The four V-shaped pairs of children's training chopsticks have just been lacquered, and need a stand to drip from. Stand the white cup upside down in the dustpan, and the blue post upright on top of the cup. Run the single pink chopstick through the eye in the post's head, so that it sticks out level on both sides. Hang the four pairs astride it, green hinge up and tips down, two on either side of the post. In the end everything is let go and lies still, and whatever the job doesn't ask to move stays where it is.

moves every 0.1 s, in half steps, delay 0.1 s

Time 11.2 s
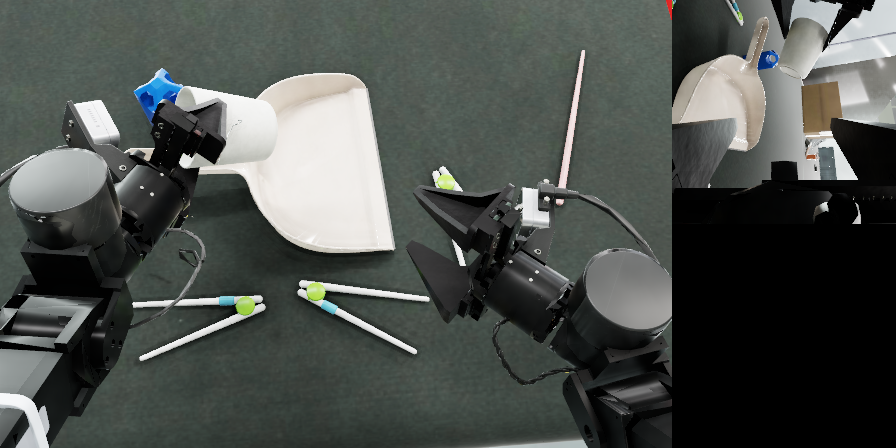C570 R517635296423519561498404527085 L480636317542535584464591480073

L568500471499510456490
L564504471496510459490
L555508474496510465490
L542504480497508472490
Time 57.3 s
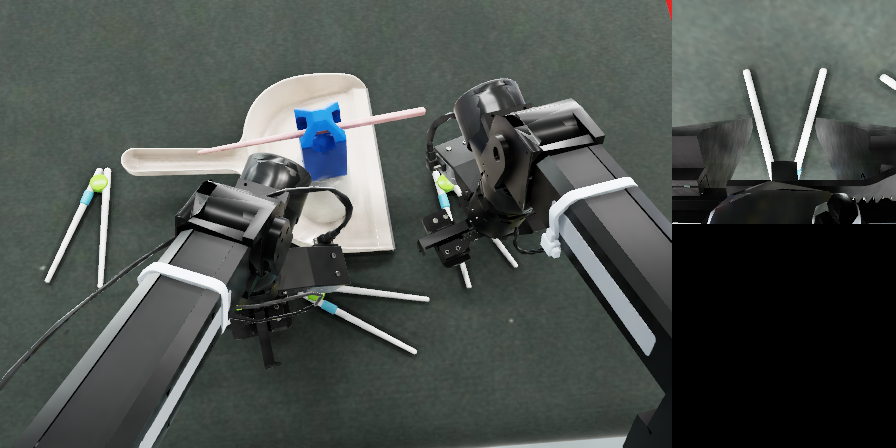C570 R544675305502600498408501461053 L472677288490599497474501597021

R498496498498500500483 L502496496498500500480
R498496500500500500483 L500496496498500500480
R498496500500500500483 L500496498498500500480
R500492500 L502492498
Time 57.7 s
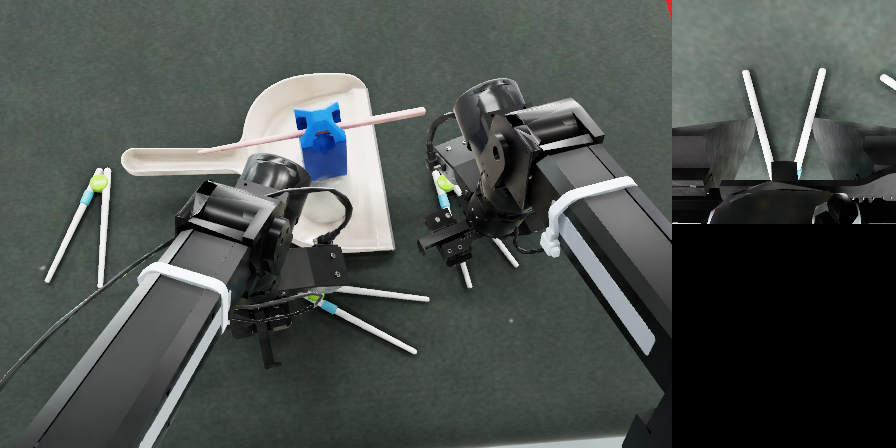C570 R544675305502600498408501461053 L472677287490599496474501597021

R500486500 L502486500
R504468500502500504490 L502468502502498496490
R508454499503500508490 L502452504503498494490
R520446498508500519490 L499438506504494484490
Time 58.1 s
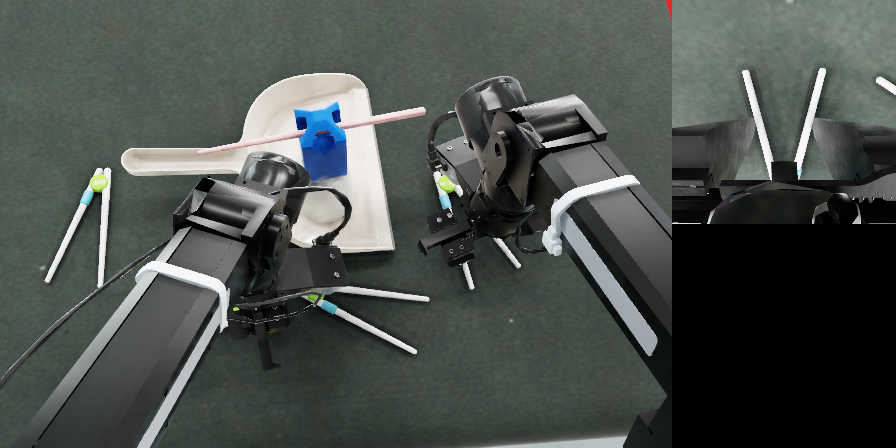C570 R545671304501600497408500461053 L472673287491599495474502596021

R529448495511500527490 L497436506505490476490
R530458501516496536490 L493440505505488468490
R523464507522494539490 L494446503506486464490
R506466515526488539490 L495448506508486463490
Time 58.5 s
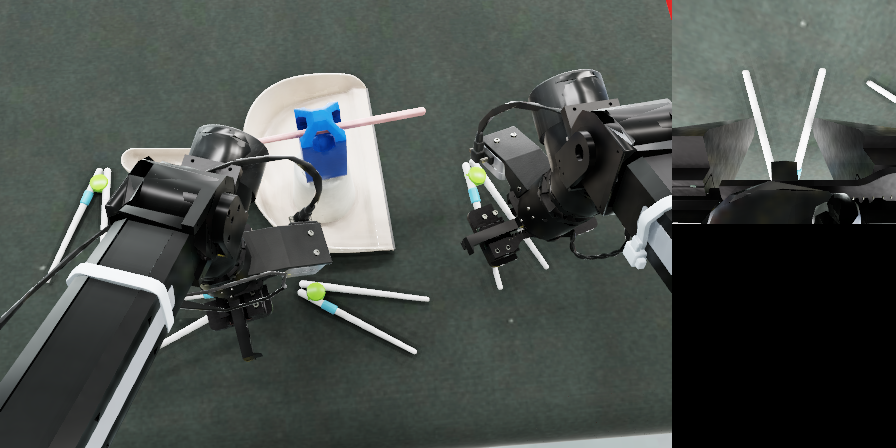C570 R552665302482598504409484461053 L469664287508600497466506594021

R496464522528484539490 L499444512512486463490
R487462527530482537490 L498442514512488461490
R485462529530482535490 L498442516514488461490
R481462530533480532490 L496440518514490461490
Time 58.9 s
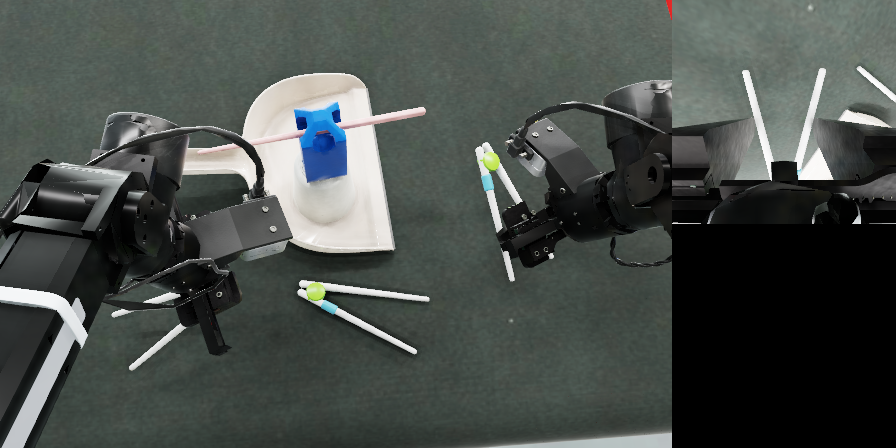C570 R552662305460590515418472451053 L468656288530595505459509591021

R479462530533478532490 L496438520516490462490
R476460532535476530490 L496438522518492462490
R476460532535476528490 L495436526518494462490
R475462529535476528490 L495434530520496462490
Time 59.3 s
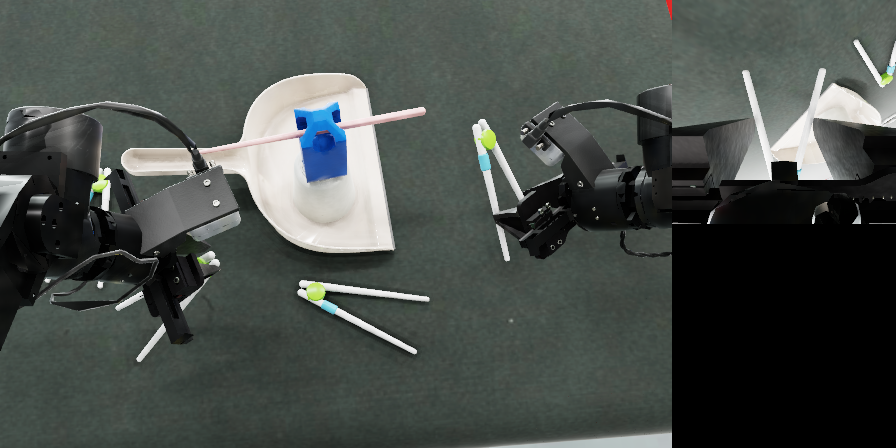C570 R550658310442578525430469436053 L466648291551585515455511589021

R475464529535476528490 L493432531522496462490
R475468527535474526490 L492428535524498462490
R473468527536474524490 L492426537526500463490
R473464529536474524490 L491426541526502463490
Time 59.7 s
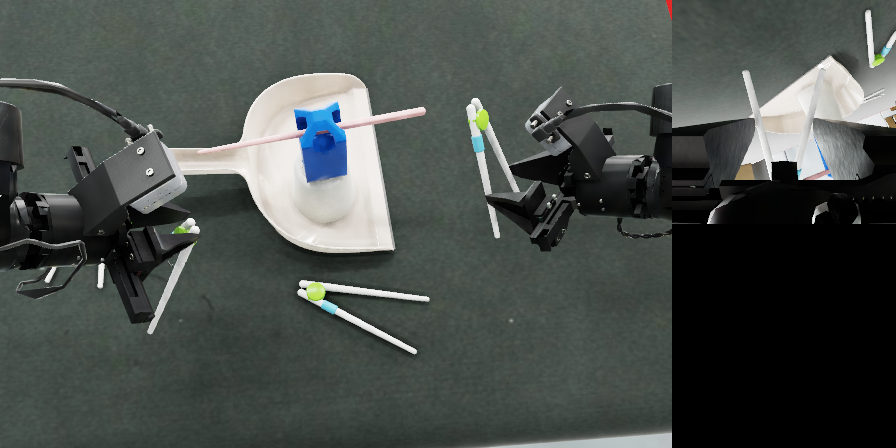C570 R546655315428563529445473421053 L464638297568569526454511588021

R472460531538474524490 L491428543526504463490
R475462529538474522490 L489430543526506465490
R475464527538474522490 L489428543528508467490
R475464523536474522490 L490430541528510469490
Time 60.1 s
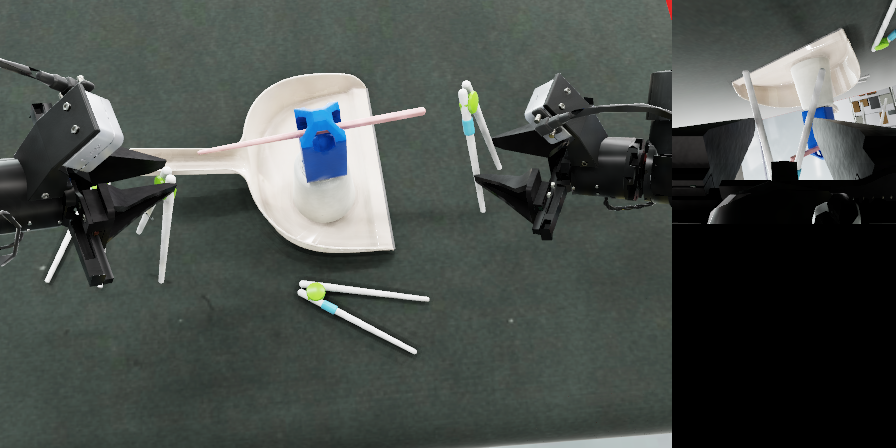C570 R541651322416546529460484410053 L462628306581548534458508590021

R478466520532476520490 L492438537523510472490
R484472514525482515490 L495454526518508480490
R482474514525482515490 L501470524514508483490
R478476516526480517490 L503478526514508483490
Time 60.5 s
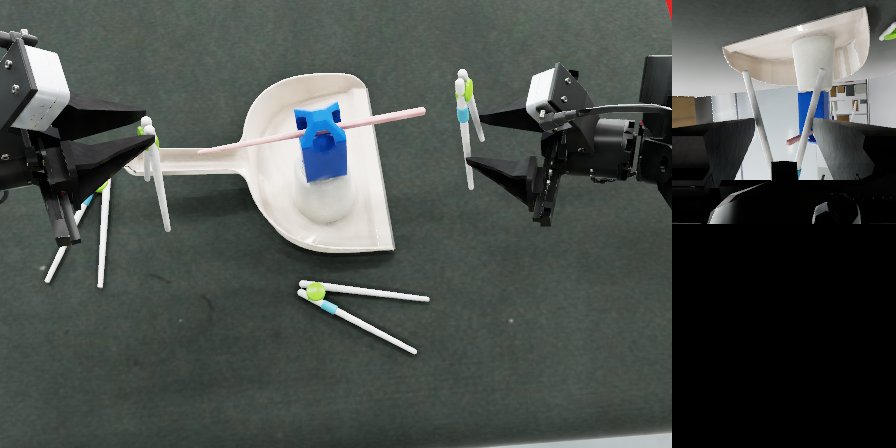C570 R538648326410534525471496404053 L461621313588533534463502593021

R481482510521484512490 L504486517511506489490
R481490504513490509490 L507494509507504493490
R483492504511492507490 L509498507504502496490
R483494504509492507490 L511504507
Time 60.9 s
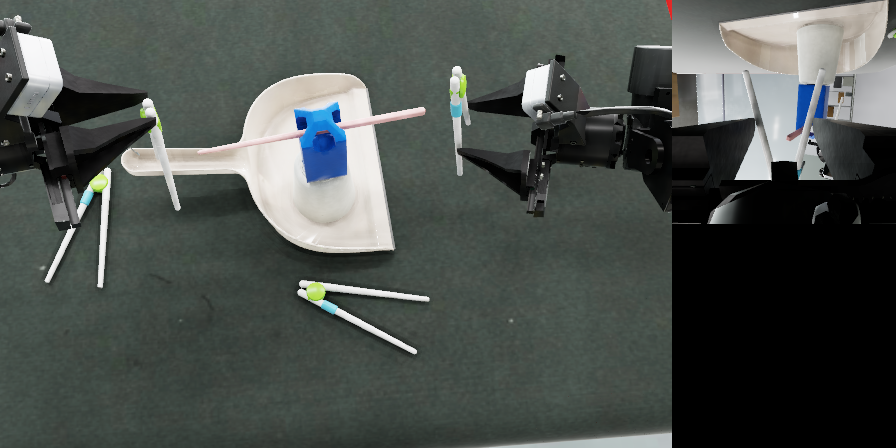C570 R535648329406527522478504403053 L462621316590527534465500594021

R486496502505494507490 L511508505
R490492501506496505490 L510504505
R488494501506496505490 L508504505
R486500498502496504490 L510506505
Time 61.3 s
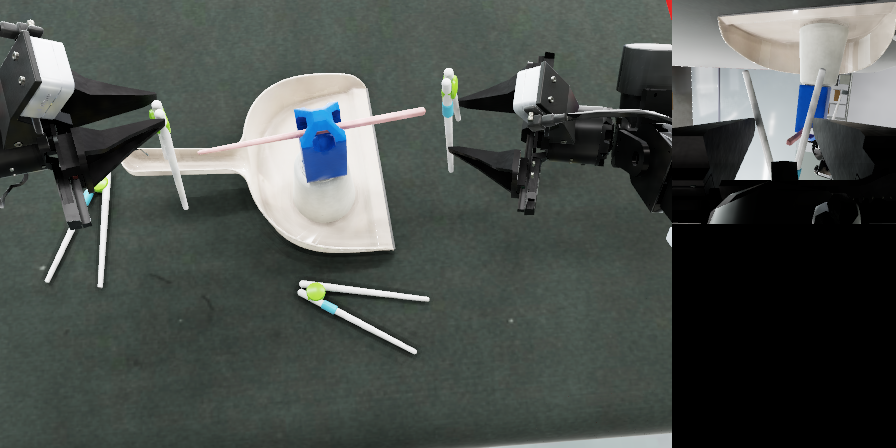C570 R533649330406525522479507402053 L463623317590527534465500594021

R488500499 L508504505
R494498497 L506500503
R498494498 L504496502
R498492498 L504496502
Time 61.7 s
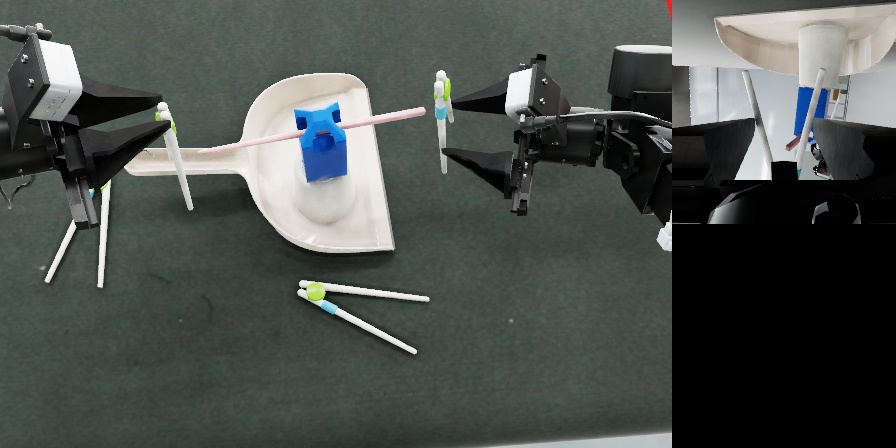C570 R532650330406525521480506402053 L464625317590527533465501594021

R498490498 L504494502
R498492498 L504494502
R498494498 L502496500
R500494500 L502496500
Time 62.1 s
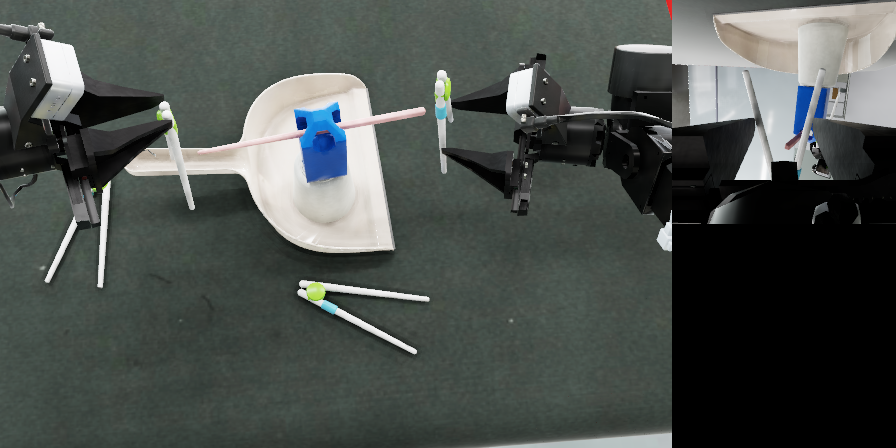C570 R532649329405524520480506402053 L465625317591527533465500594021

hold
hold
hold
hold
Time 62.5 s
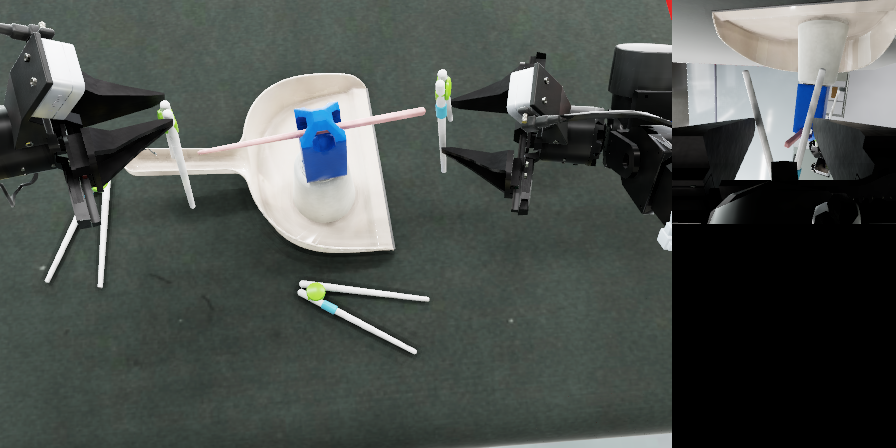C570 R532649329405524520481506402053 L465624318590526533465500594021

hold
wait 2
R482500496 L516506504500504500490
R466498494 L533512508500506502490
R451496493 L549520509
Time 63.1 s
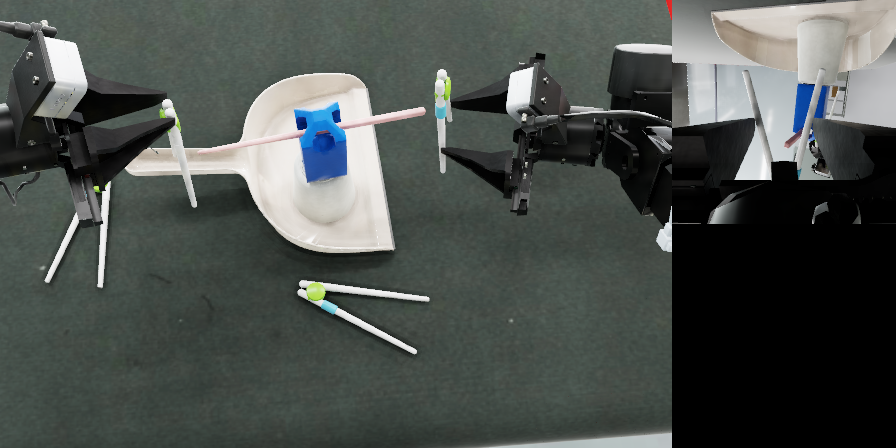C570 R530650329405523520481505402053 L467624318591527532467499594021

R447490492502498500490 L553524512
R452492495502498500490 L549520513500502498490
R456498495500498498490 L547512515
R460506496 L543512513
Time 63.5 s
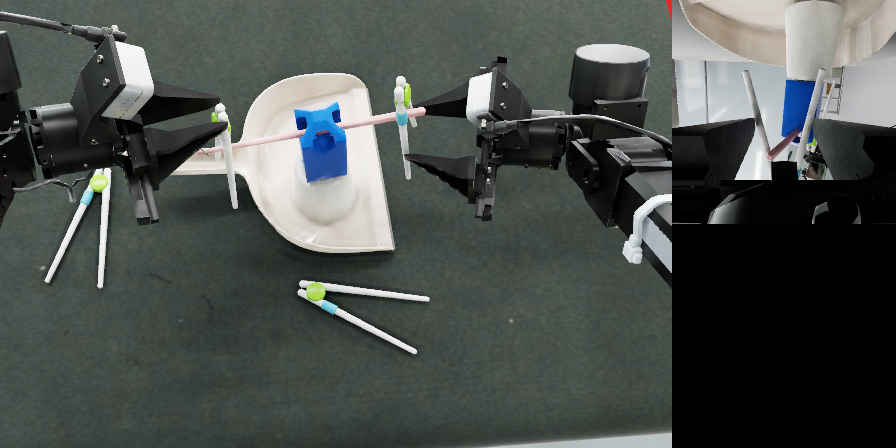C570 R520648327404523517484505401053 L478628320592526529470500595021

R460510496500500498490 L541518512500500496490
R468516499 L535520512
R476520499500500498490 L529518511
R486522500 L519516508
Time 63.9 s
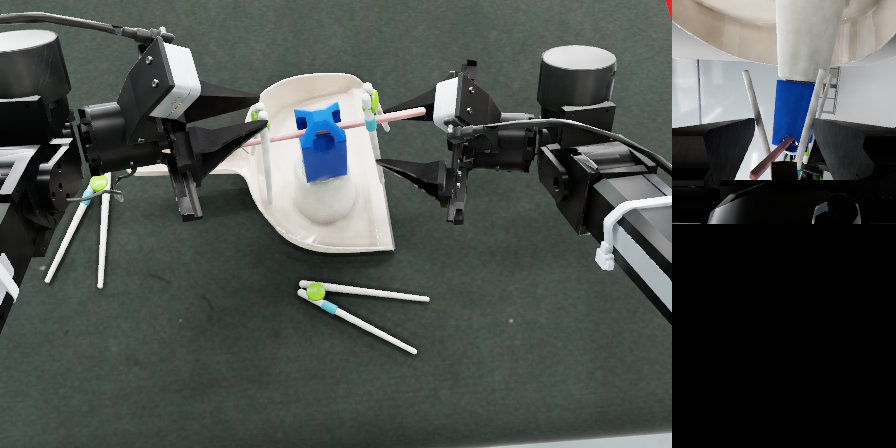C570 R513649326404522515486506401053 L485631321592525529470500595021

R492524503 L513516507500498498490
R494520503 L509520507
R494520503 L509520507
R494518503 L508518505
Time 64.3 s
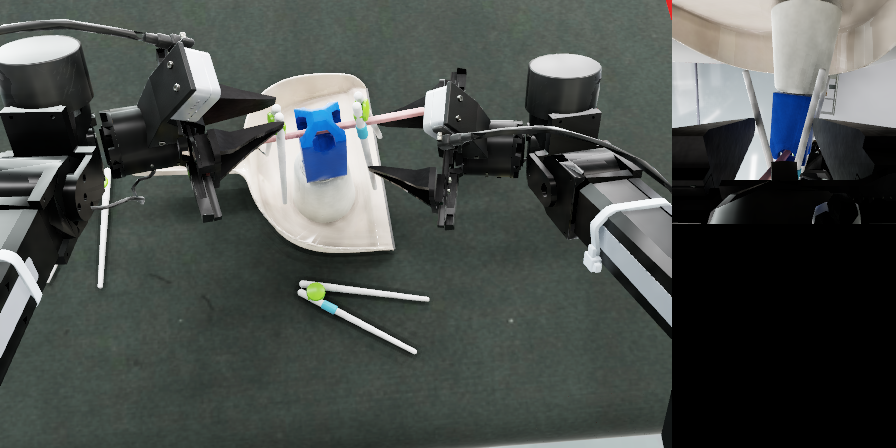C570 R512652326404523515486506401053 L488633322593524530469500595021

R496520502 L506518503
R498522502 L504520502500500498490
R500522502 L502520504
R500518502 L500514504
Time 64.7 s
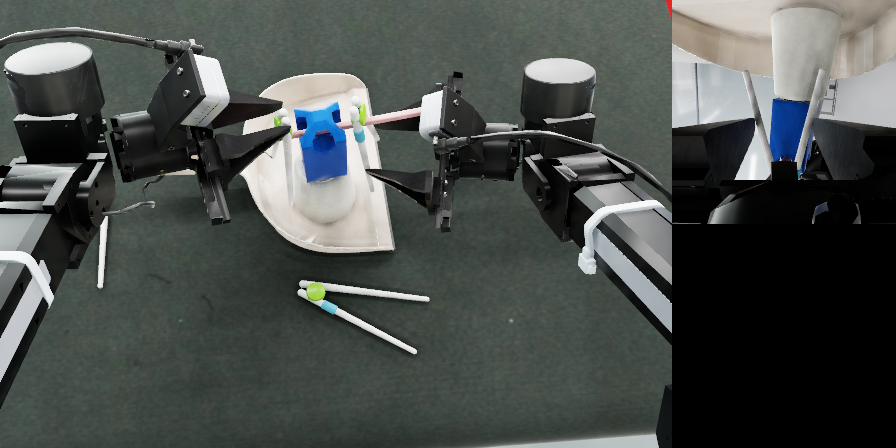C570 R512654326404523515486506401053 L489636322593523530469500595021

R500512502 L500508500
R500508502 L500504500
R500508502 L500504500
R500508502 L500504500
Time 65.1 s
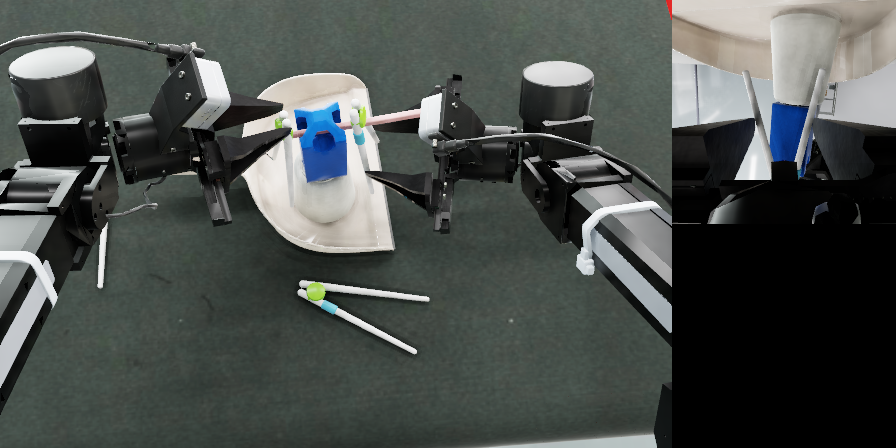C570 R512655325404523514486506401053 L489636322593523530469500595021

R500508502
R498506502
R498504502
hold
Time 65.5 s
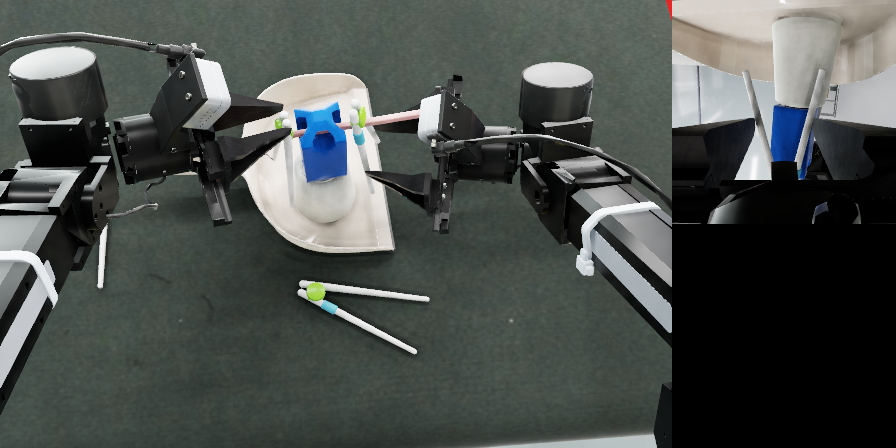C570 R512656326404524515485506401053 L489637322593523530469500595021

hold
hold
hold
R500500500498498500520 L500500500500500500540
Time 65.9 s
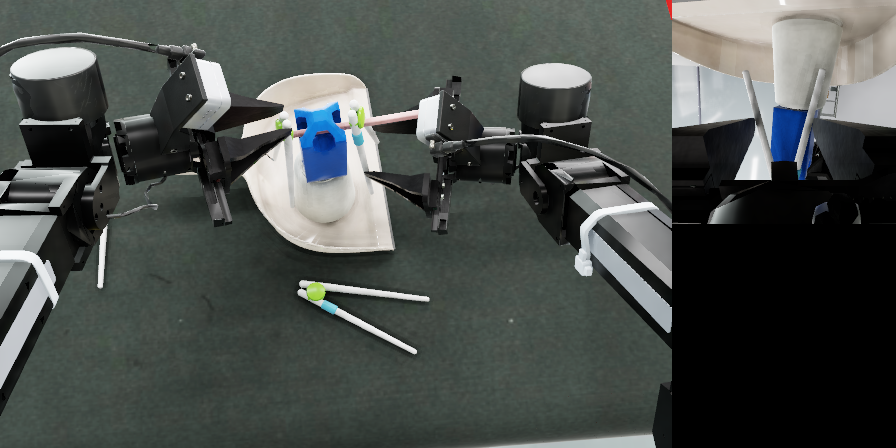C570 R512656326404524516485506401053 L489637322593523530469500595021

R500500500498498500520 L500500500500500500540
R500500500500498500514 L500500500500500500532
L500500500500500500512
hold
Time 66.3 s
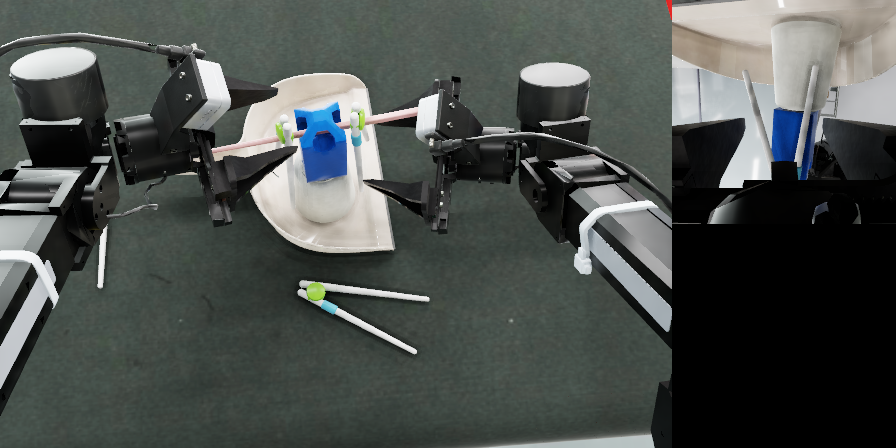C570 R512656326404524515486505401071 L489637322593523530470500595059

hold
hold
hold
R508498499 L492498499
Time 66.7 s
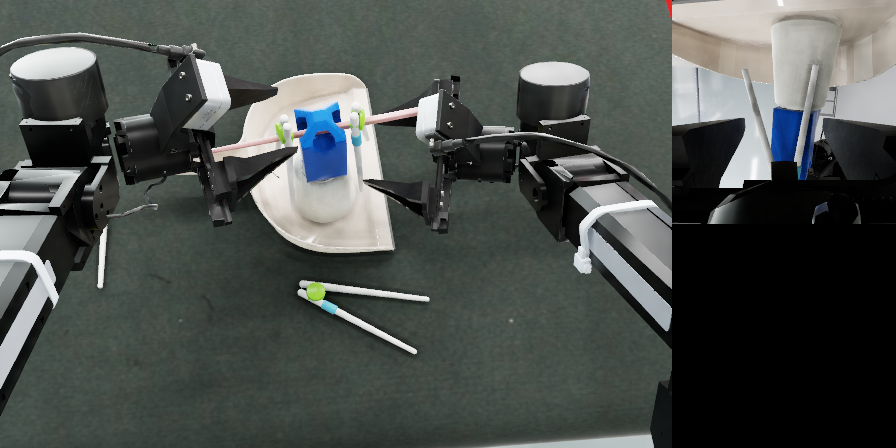C570 R512656326404524515486505401071 L489637322593523530470500595059

R516498500 L484494496
R532498497 L465484490500496500500
R545498497500502500500 L449474484
R545498491498506496500 L438464481502494500500
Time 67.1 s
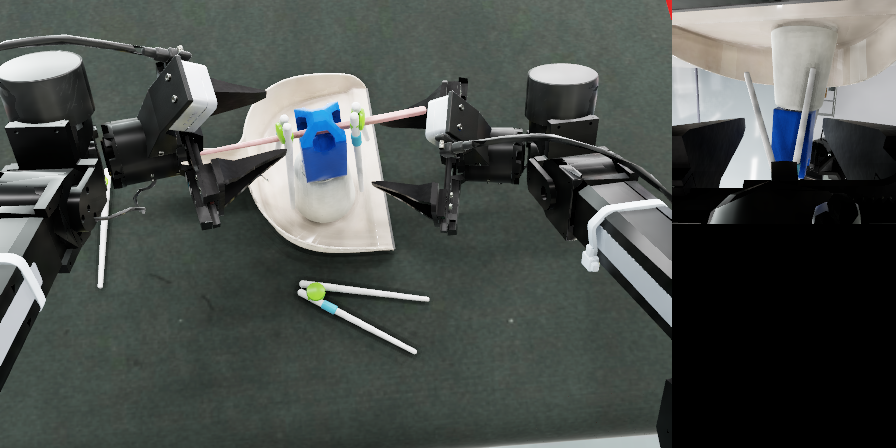C570 R517657325404524515486504401071 L484635321592523531468501595059

R538496486495508491500 L434464479500494502500
R519494490497504494500 L459478486
R507500487493508487500 L462482484500496502500
R502508478488514483500 L454478481500494502500
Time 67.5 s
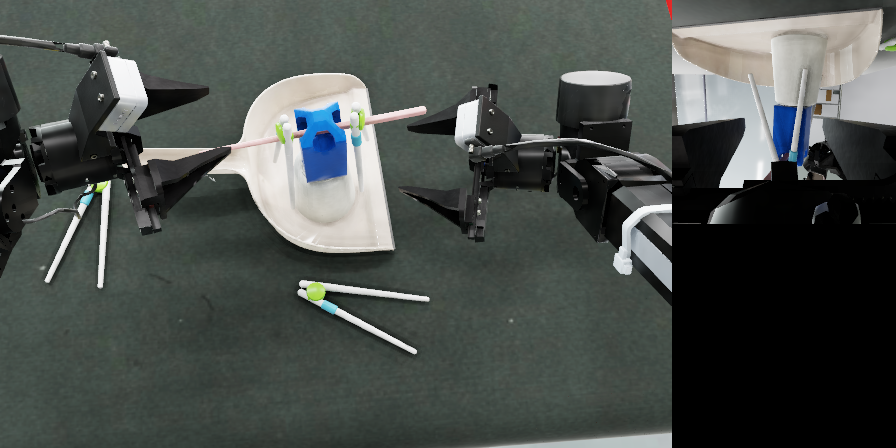C570 R522657323406529517483501402071 L474630318591524534464502593059

R499506474484516476500 L445486484494488503500
R495506473483514474500 L447500488487484507500
R495510471481514472500 L460522494477480510500
R497512470481514472500 L464534496472474513500
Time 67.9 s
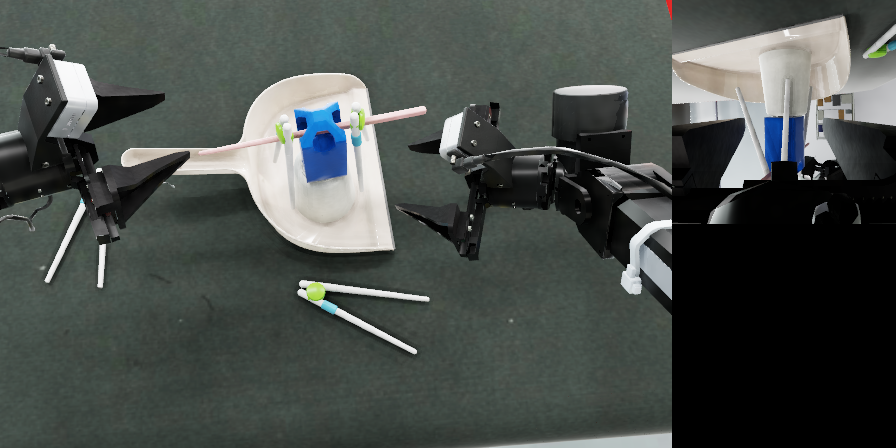C570 R521657317413545521474494404071 L464629315587529540456507590059

R497512468481512470500 L464538498470472515500
R497510468481512470500 L464536500470472515500
R497510468483510470500 L462538500470472517500
R498510466483510468500 L460540500470472517500
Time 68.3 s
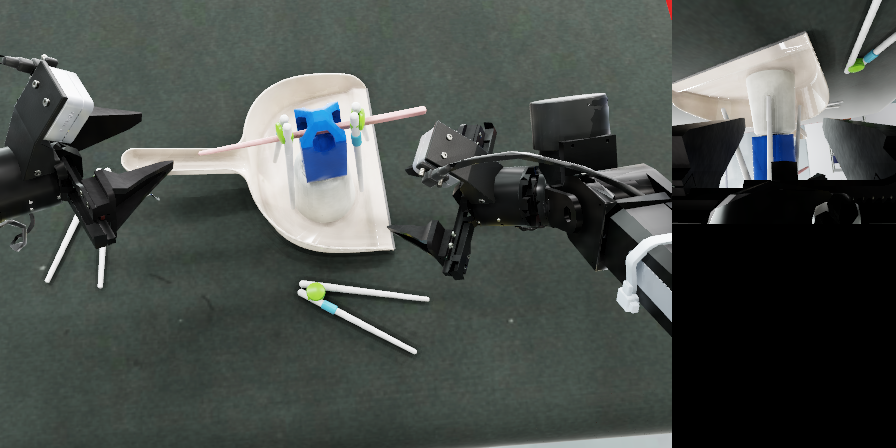C570 R520659310424562519467489406071 L457636314576545547441517579059

R500510466483508468500 L460540498470472517500
R500510466483506468500 L460538498470472517500
R501508468486506466500 L460536500470474517500
R501506468488504466500 L458536499470474517500
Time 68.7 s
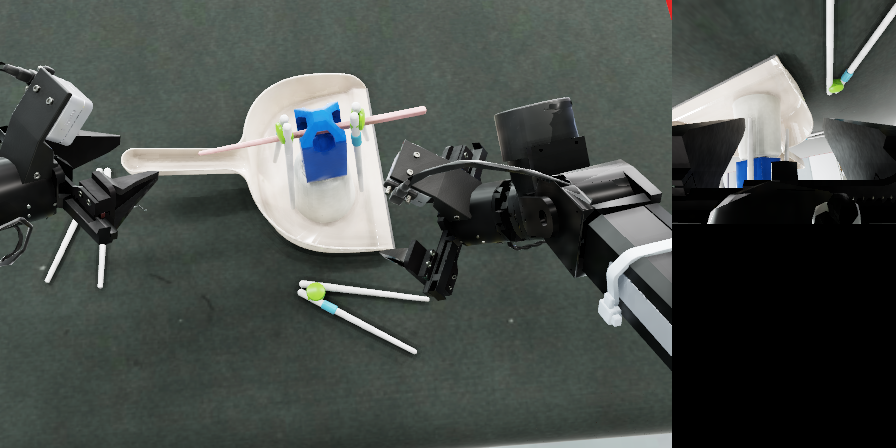C570 R520661303439578514463487408071 L451643312562561549427524564059

R501502468490502467500 L458542497470474519500
R501504468490502467500 L456544495470474519500
R501504468492500465500 L458542495470474521500
R501502468492498465500 L458542495470476521500
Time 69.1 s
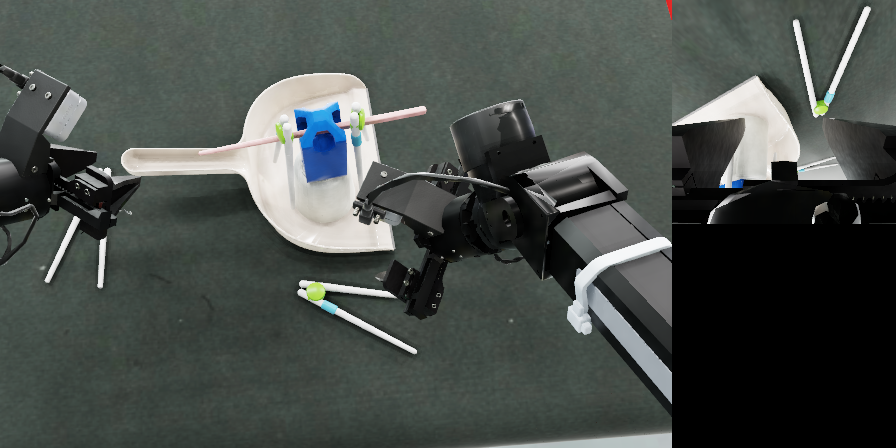C570 R519661298456590508461489409071 L443650310547576544415525546059

R503504468494496465500 L460544496469476523500
R505510468494496465500 L458544493471476523500
R506510466494496463500 L459544491471478525500
R503508468494494463500 L456542493471478525500
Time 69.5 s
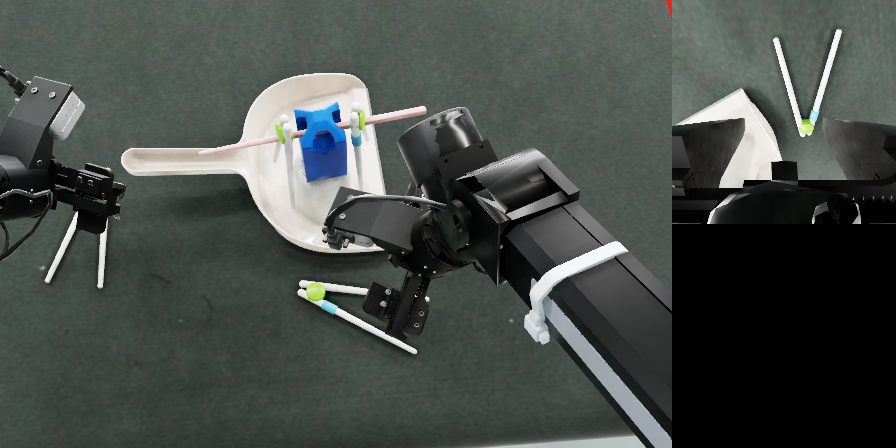C570 R518661292476597503464494407071 L436657309530589535406520529059

R503508468496494465500 L459544491473478525500
R505508470497494470500 L463540490475480523500
R508506481498496478500 L473526493482486518500
R507506491500498484500 L479522494486492515500
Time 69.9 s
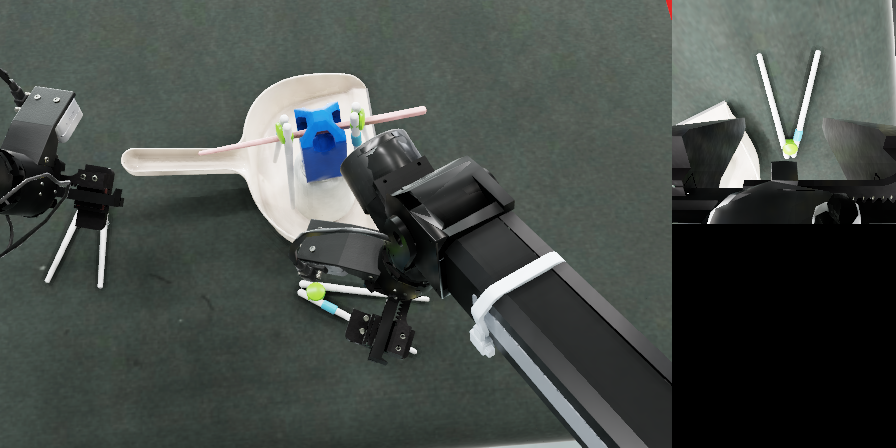C570 R517662287494600500468498405071 L430663308513596524402510516059

R507510493500500486500 L485522494491494511500
R505510492501498488500 L487522495493494509500
R503508492501498490500 L488518497493494509500
R505506494501500492500 L490516499495496508500
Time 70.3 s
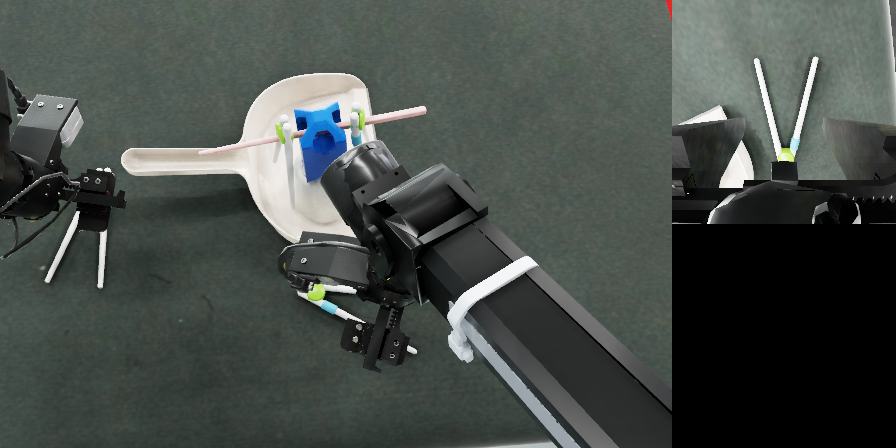C570 R517663286499600500470500405071 L427667307508598519401505512059

R507510495499500494500 L492514497495498506500
R504512496 L492514497497498506500
R504514496 L492514499497498506500
R506510497501500494500 L494510499
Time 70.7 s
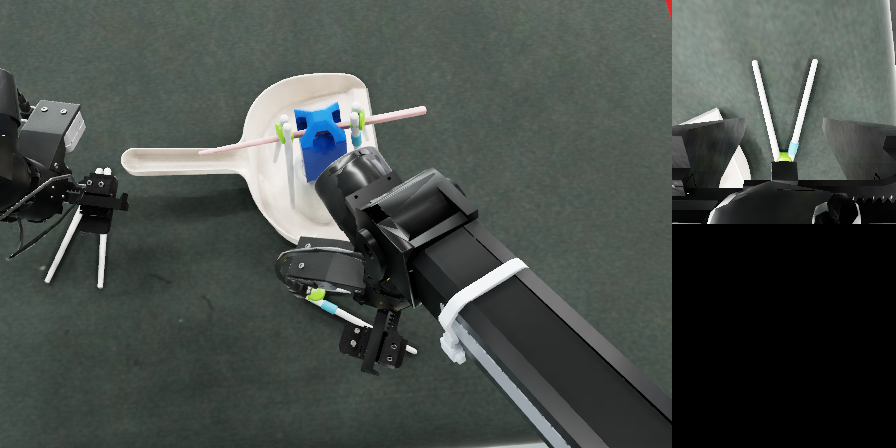C570 R517665286501600499470500404071 L427669307505598518401503511059

R504504498 L496506500
hold
hold
hold
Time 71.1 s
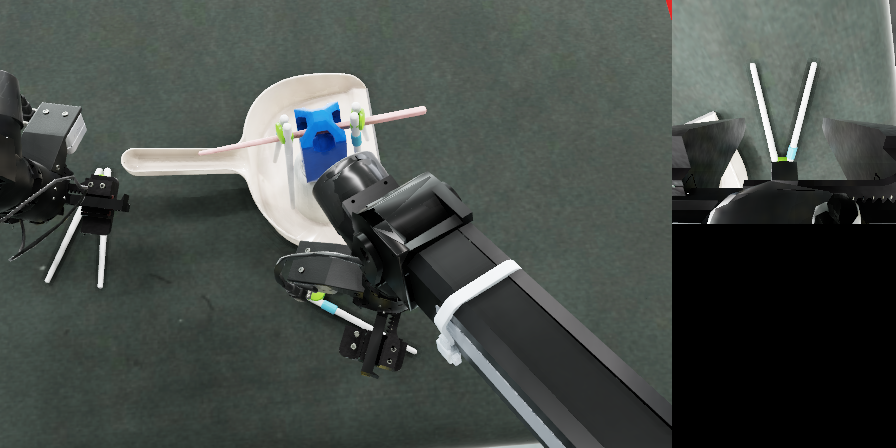C570 R517666285503600499471500404071 L426670307505598517401503511059

R504500498
hold
hold
hold
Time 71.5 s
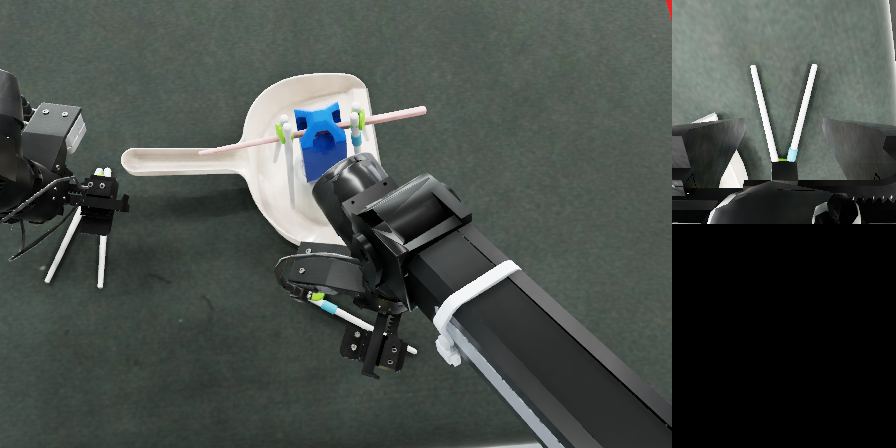C570 R517666285504600500471501404071 L426670307504598517401502511059

hold
R500514500 L502514500
R498524500 L502524500
R498528502 L500528500
R498520502 L498518500
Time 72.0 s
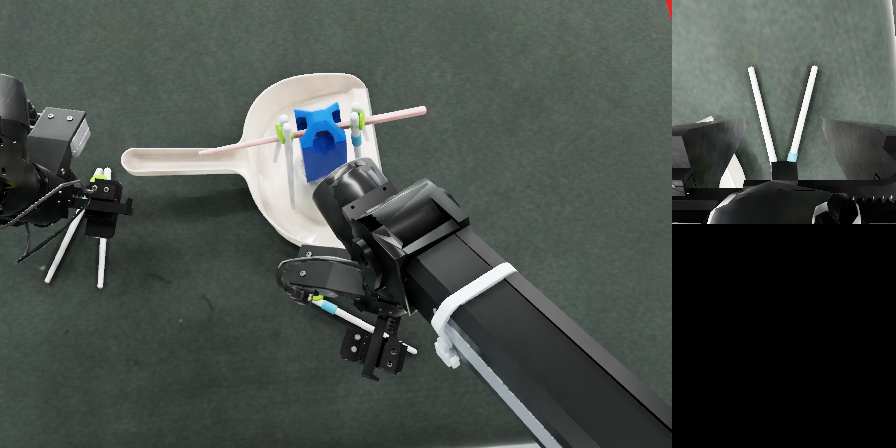C570 R517669285504600500471501404071 L426674307504599517401502511059

R500518502 L498512502
R500518502 L498514502
R500520502 L498516500
R500520502 L498516500
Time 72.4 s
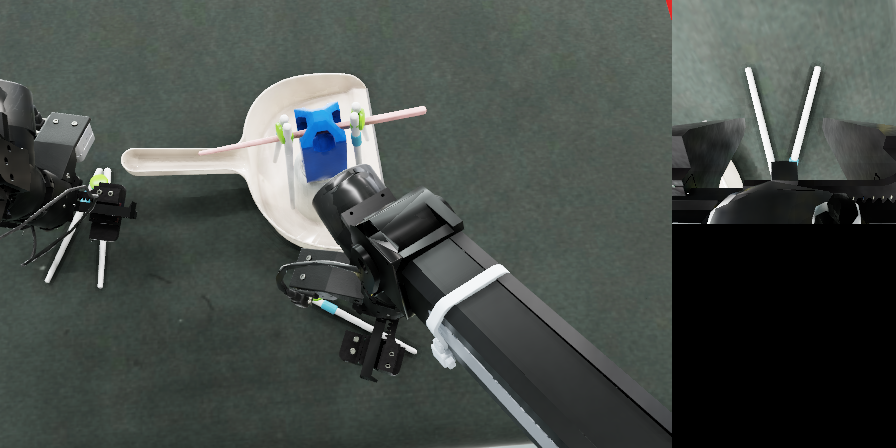C570 R517672285504600500471501404071 L426676307504598517401502511059

R500518502 L498516500
R500518502 L498516500
R500512502 L498510500
R500508500
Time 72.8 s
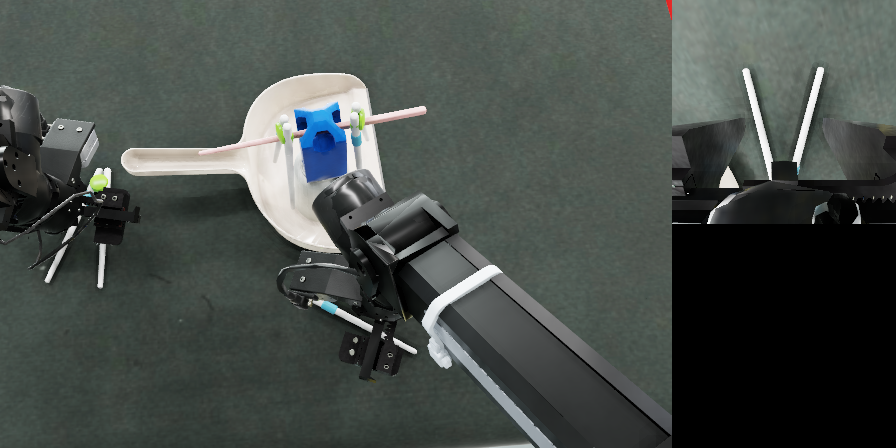C570 R517674285504600500471501404071 L426678307504598517401502511059

R502504500
R502504500
hold
hold
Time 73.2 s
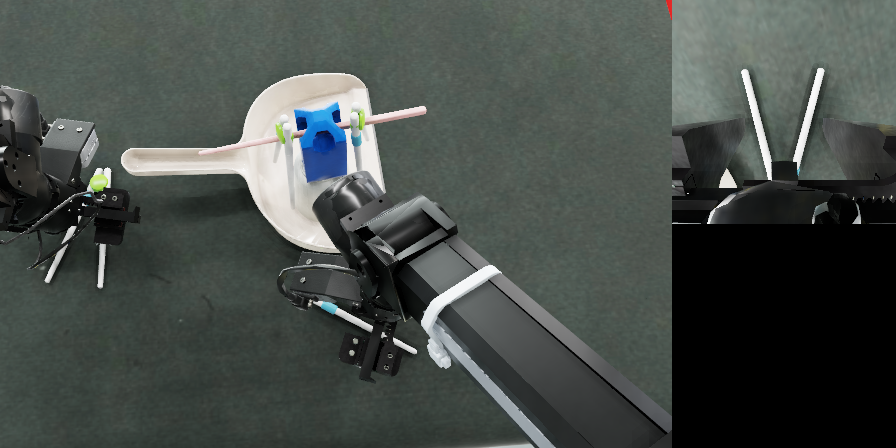C570 R517675285504600500471501404071 L426678307504598517401502511059

R500502500500500500463 L498498500500500500463
R500502500500500500463 L498496500500500500463
R500502500500500500477 L498496498498500500477
R500502500500500500483 L498496498498500500482
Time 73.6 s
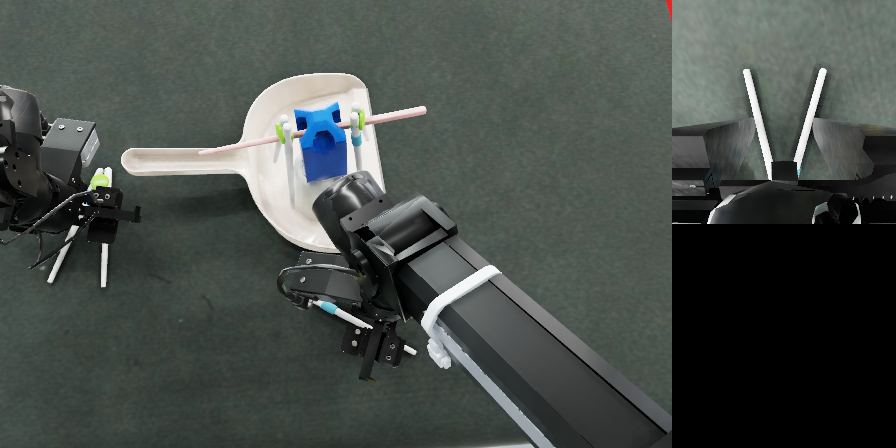C570 R517675285504600500471501404053 L427679307504598517401502511042

R500502500500500500483 L498498498498500500482
R500502500500500500483 L498498496500500500482
R500494500 L498492496
R500486500 L498486498
